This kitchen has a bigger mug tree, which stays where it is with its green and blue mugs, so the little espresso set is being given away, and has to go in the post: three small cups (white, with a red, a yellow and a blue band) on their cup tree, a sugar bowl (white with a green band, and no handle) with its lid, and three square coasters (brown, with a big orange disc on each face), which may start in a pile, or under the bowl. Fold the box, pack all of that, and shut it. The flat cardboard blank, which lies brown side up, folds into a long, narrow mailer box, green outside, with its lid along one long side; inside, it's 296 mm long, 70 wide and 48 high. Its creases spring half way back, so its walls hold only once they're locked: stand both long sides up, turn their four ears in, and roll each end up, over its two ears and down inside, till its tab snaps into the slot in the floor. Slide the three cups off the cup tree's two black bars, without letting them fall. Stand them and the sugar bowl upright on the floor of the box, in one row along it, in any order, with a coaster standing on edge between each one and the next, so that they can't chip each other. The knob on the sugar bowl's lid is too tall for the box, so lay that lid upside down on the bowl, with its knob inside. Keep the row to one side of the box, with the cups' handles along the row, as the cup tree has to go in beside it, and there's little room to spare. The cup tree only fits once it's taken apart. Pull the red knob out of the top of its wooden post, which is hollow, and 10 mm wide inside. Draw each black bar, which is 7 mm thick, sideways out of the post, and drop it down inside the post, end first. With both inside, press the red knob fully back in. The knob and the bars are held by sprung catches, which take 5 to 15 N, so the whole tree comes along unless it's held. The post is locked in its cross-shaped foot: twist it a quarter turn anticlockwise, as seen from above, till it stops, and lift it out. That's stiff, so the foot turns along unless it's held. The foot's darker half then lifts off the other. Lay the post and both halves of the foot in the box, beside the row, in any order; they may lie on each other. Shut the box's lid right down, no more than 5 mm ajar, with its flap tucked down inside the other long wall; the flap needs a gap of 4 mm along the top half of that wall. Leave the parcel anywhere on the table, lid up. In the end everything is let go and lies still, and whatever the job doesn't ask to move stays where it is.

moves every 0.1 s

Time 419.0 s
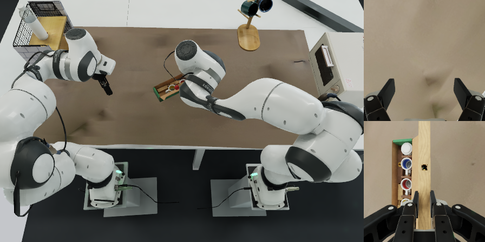C566 R511717402513593534551523417019e588631300 L407732396500600499550499413084e391633282

R459480539490501500490
R457492542488502502490
R457503544487502502490
R460511539487502502490
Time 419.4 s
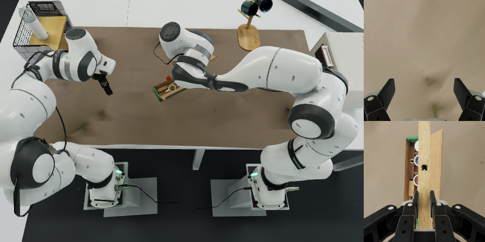C566 R501713411515595528553517417019e591634327 L407732397500600499550500413084e391633282

R464527534488503501490
R470536530490503499490
R476539527492503498490
R479541525493503497490
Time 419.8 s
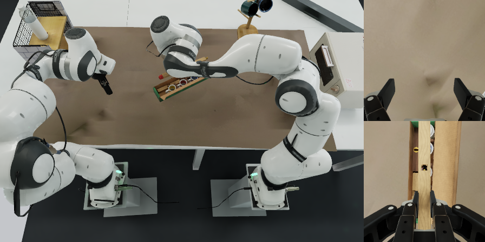C566 R492723417515597519553508416019e586645346 L407732397500600500550500413084e391633282

R481542526493503497490
R483542526494503497490
R485543525494503497490
R488544523495503497490
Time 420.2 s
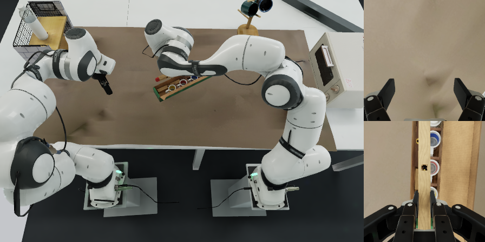C566 R487734421517597514553503416019e580653354 L407732397500600500550500413084e391633282

R493540519496503497490
R497536516497503498490
R500525514499503498490
R501515513500503499490
